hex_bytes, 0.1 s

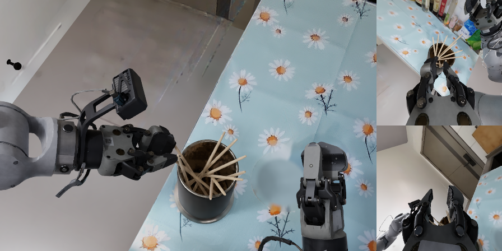R 176 465 187, -5 -39 92, 60 72 34, 35. L -29 551 214, 90 43 12, 27 -30 -91, 11. Camera 757, 0 90 43, 100 0 0

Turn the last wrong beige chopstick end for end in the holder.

7FD7FE7FD7F8816814B437EB801817800800800E72
